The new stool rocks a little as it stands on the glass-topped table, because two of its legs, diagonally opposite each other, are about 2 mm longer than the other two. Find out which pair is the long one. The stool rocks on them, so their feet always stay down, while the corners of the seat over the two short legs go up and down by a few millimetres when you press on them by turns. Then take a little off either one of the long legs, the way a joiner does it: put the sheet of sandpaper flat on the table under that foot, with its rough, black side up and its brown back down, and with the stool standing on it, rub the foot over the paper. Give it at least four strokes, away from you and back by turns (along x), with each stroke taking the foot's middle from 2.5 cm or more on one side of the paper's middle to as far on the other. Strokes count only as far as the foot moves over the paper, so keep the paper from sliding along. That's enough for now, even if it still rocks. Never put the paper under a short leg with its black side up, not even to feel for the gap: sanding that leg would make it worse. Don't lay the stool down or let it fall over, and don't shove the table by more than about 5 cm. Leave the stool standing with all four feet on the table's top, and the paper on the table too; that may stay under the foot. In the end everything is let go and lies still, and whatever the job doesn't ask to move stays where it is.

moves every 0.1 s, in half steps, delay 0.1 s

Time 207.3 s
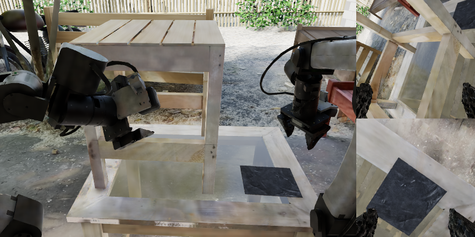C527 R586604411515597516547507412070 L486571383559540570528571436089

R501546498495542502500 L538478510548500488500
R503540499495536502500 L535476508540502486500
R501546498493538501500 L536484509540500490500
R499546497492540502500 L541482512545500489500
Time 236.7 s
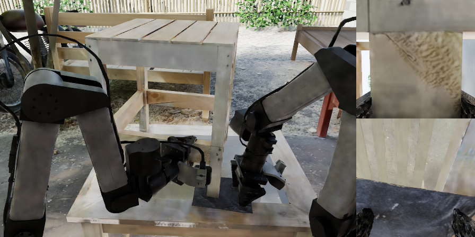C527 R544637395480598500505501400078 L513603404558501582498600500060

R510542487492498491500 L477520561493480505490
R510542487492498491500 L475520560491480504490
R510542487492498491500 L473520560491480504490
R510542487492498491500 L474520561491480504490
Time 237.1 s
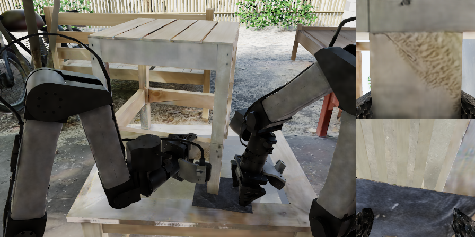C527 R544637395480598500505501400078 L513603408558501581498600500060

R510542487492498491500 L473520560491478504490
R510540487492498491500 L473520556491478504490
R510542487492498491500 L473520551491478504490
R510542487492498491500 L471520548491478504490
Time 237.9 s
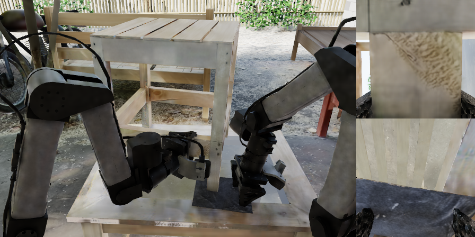C527 R544637395480598500505501400078 L514603411559501581498600500060

R510542487492498491500 L471520543491476504490
R510542487492498491500 L470520533491476504490
R510542487492498491500 L467520522491476504490
R510540487492498491500 L465520496491474504490
R510540487492498491500 L464520470491472504490
R510542487492498491500 L459522447491470504490
R510542487492498491500 L458524423491472504490
R510542487492498491500 L462522433490476506490
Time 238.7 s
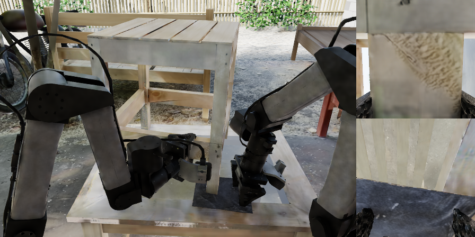C527 R544637395480598500505501400078 L512603406555500584498600501060

R510540487492498491500 L466522430490480506490
R510542487492498491500 L469522429492480507490
R510542487492498491500 L471522438492482507490
R510540487492498491500 L472522447492484507490
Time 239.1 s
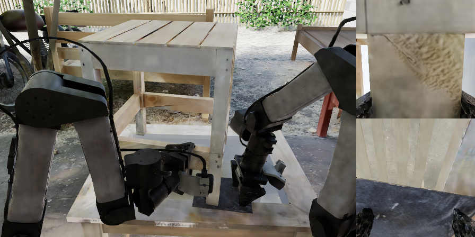C527 R544637395480598500505501400078 L511603395551500586499600500060

R510542487492498491500 L473520471492486507490
R510542487492498491500 L474520485492488507490
R510542487492498491500 L475518504493486505490
R510542487492498491500 L474518517493484505490
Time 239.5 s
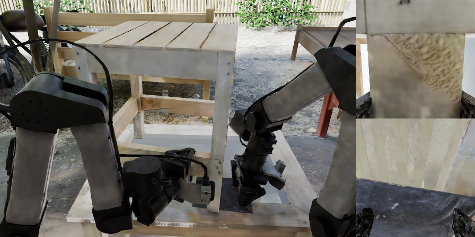C527 R544637395480598500505501400078 L511603391549500587498600500060

R510542487492498491500 L472518546493480505490
R510540487492498491500 L469518574493476505490
R510542487492498491500 L470518573493478505490
R510542487492498491500 L468518597493474505490
R510542487492498491500 L466518609493472505490
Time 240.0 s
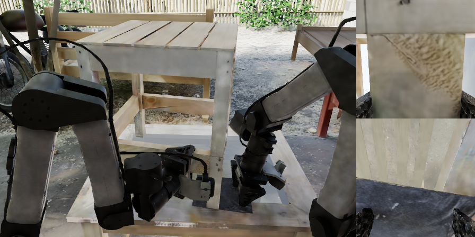C527 R544637395480598500505501400078 L511603394550500587499600500060

R510540487492498491500 L463518617493468505490
R510542487492496491500 L461520625491466504490
R511542485492496491500 L455520608491466504490
R511542485492498491500 L453520586491468504490
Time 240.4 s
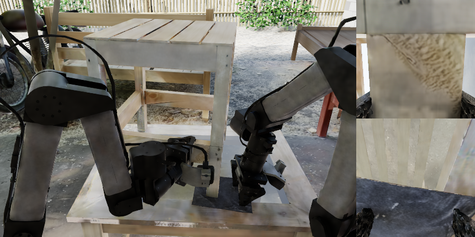C527 R544637395480598500505501400078 L512603406549500587498600501060

R511542485492498491500 L455522576491468504490
R511542485490496490500 L456522569491468504490
R511542485490496490500 L456522565491468504490
R510542487492498491500 L456520565491468504490
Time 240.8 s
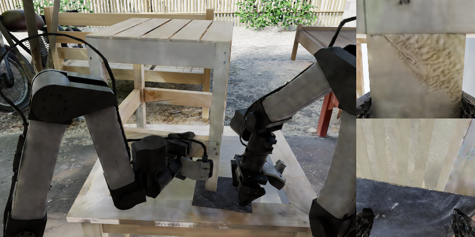C527 R544637395480598500505501400078 L512603411548500588498600500060

R510540487492496491500 L454520566491468504490
R510540487492496491500 L454520566491468504490
R510542487492496491500 L453520567491468504490
R510540487492496491500 L451522562491468504490
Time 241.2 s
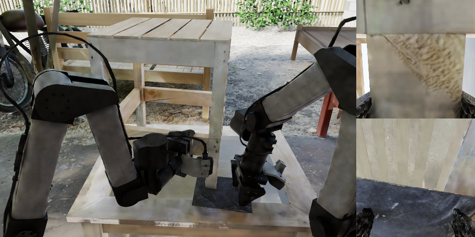C527 R544637395480598500505501400078 L512603413547500588498600500060

R510540487492496491500 L452522556491468504490
R510540487492496491500 L452522551491470504490
R510540487492496491500 L452522548491470504490
R509540489492498491500 L452520548491470504490
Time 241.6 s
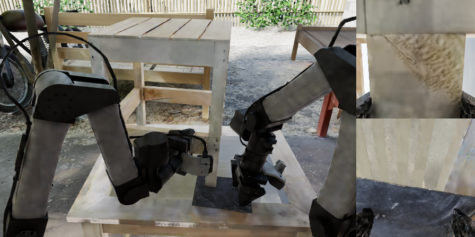C527 R544637395480598500505501400078 L512603415547500588498600501060

R509540489492496491500 L453520547491468504490
R509540489492496491500 L453520547491468504490
R509540489492498491500 L453520547491468504490
R509540489492498491500 L453520547491468504490
R509540489492496491500 L453520533491470504490
R509540489492496491500 L455520523489470503490
R509540489492496491500 L456522493489472503490
R509540489492496491500 L458522465489474503490
R509540489492498491500 L454522464489474503490
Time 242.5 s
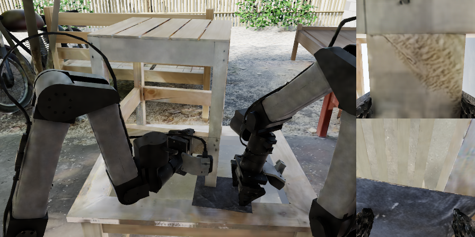C527 R544637395480598500505501400078 L512603415547500588498600501060

R509540489492496491500 L457522441487478502490
R509540489492496491500 L464522426487482502490
R509540489492498491500 L468522419487484502490
R509540489492498491500 L473522411487488502490
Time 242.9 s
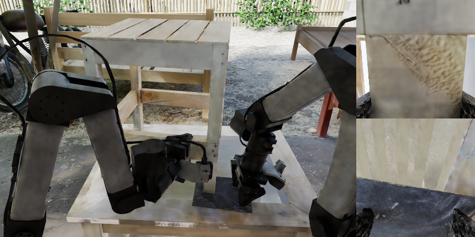C527 R544637395480598500505501400078 L510603406544500590499600500060

R509540489492498491500 L478522409488490500490
R509540489492498491500 L478520430488492500490
R509540489492498491500 L482520443488494500490
R509540489492498491500 L483520453488494500490
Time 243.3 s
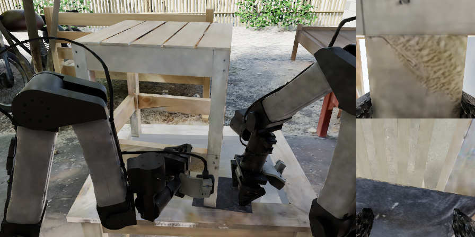C527 R544637395480598500505501400078 L509603394542501591499600500060

R509540489492498491500 L485524466488494500490
R509540489492498491500 L484528475486494501490
R509540489492498491500 L483528497487492499490
R509540489492498491500 L481528512487488499490
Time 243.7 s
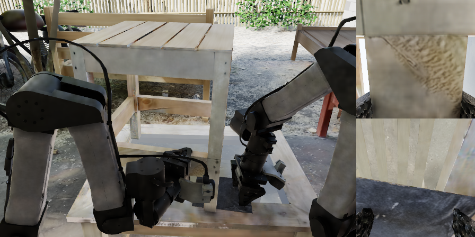C527 R544637395480598500505501400078 L509603391542501591498600499060

R509540489492498491500 L481528542487484499490
R509540489492498491500 L478528571487480499490
R509540489492498491500 L482528572487480499490
R509540489492498491500 L481530595487476499490
R509540489492498491500 L476532606487474499490
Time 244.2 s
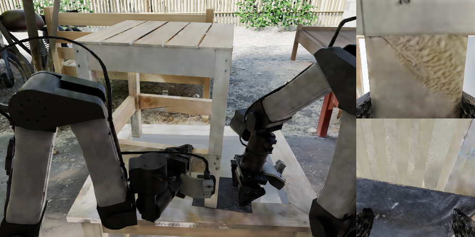C527 R544637395480598500505501400078 L510603395542502591498600499060

R509540489492498491500 L472532610487472499490
R509540489492498491500 L468532588487472499490
R509540489492498491500 L464534579487472499490
R509540489492498491500 L461534572487472499490
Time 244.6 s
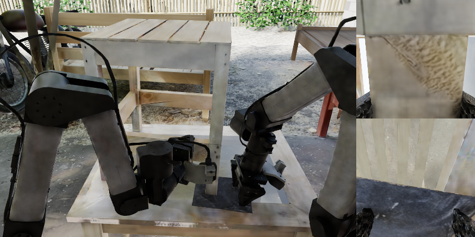C527 R544637395480598500505501400078 L511603406539502592499600499060

R509540489492498491500 L462534575485472498490
R509540489492498491500 L459534576485472498490
R509540489492498491500 L457534572485470498490
R509540489492498491500 L457536563485470498490
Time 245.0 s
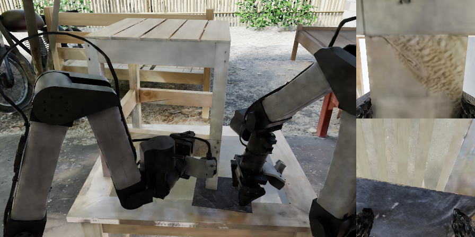C527 R544637395480598500505501400078 L511603412538502592499600499060

R509540489492498491500 L457536559485470498490
R509540489492498491500 L456536558485472498490
R509540489492498491500 L455536559485472498490
R509540489492498491500 L455536559485472498490
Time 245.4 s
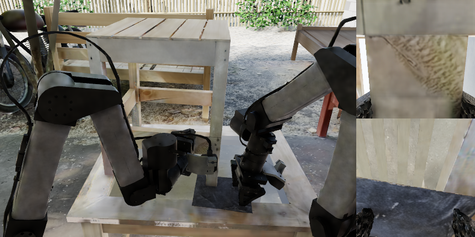C527 R544637395480598500505501400078 L512603415537502593499600499060

R509540489492498491500 L454536557485470498490
R509540489492498491500 L453536549485472498490
R509540489492498491500 L453536547485472498490
R509540489492498491500 L452536544485472498490
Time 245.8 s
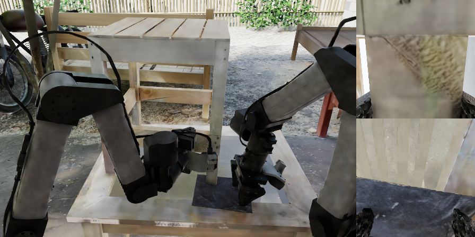C527 R544637395480598500505501400078 L512603417537502593499600499060

R509540489492498491500 L453536542485472498490
R509540489492498491500 L453536542485472498490
R509540489492498491500 L453534542485472498490
R509540489492498491500 L453536542485472498490
R509540489492498491500 L453536542485472498490
R509542489492498491500 L454534529485474498490
R509540489492498491500 L454534515485474498490
R509540489492498491500 L455534486485478498490
R509540489492498491500 L456532456485480498490
R509540489492498491500 L456532452487480499490
R509540489492498491500 L459532431487482499490
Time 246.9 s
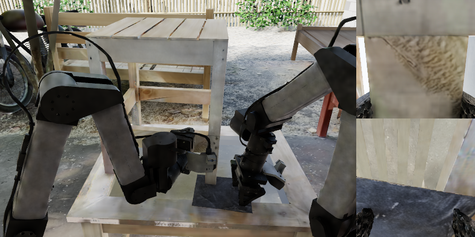C527 R544637395480598500505501400078 L511603416536501593499600499060

R509540489492498491500 L467530417487486499490
R509540489492498491500 L470528407487490499490
R509540489492498491500 L476528401487494502490
R510542490492498491500 L480526397488496500490
